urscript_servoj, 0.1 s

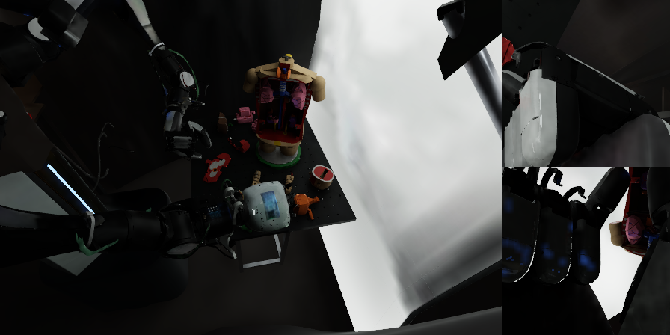R joints -44 -35 52 27 37 -40, 433 -239 134, 13 95 -28, -99 13 -4, 17, tips 52 100 72, 53 58 77, 28 80 14, 41 79 -2, 54 79 -14. L joints 44 -60 56 86 -54 88, 322 26 57, 39 -29 -87, -62 -79 -2, 33, tips 39 -103 75, 39 -44 77, 23 -73 15, 37 -72 0, 52 -72 -12. Camera 352 -564 630, 14 64 -76, 97 -23 -2
servoj([-0.7735, -0.6130, 0.9050, 0.4759, 0.6376, -0.7015]) # right
rq_move(210) # right
set_thumb([0.052, 0.100, 0.072]) # right
set_index([0.053, 0.058, 0.077]) # right
set_middle([0.028, 0.080, 0.014]) # right
set_ring([0.041, 0.079, -0.002]) # right
set_little([0.054, 0.079, -0.014]) # right
servoj([0.7757, -1.0522, 0.9832, 1.4927, -0.9354, 1.5312]) # left
rq_move(170) # left
set_thumb([0.039, -0.103, 0.075]) # left
set_index([0.039, -0.044, 0.077]) # left
set_middle([0.023, -0.073, 0.015]) # left
set_ring([0.037, -0.072, 0.000]) # left
set_little([0.052, -0.072, -0.012]) # left

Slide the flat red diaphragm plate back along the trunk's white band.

rq_move(194) # right
set_index([0.053, 0.059, 0.076]) # right
servoj([0.7876, -1.0620, 0.9949, 1.4967, -0.9430, 1.5350]) # left
rq_move(177) # left
set_thumb([0.039, -0.104, 0.075]) # left
set_little([0.053, -0.072, -0.012]) # left
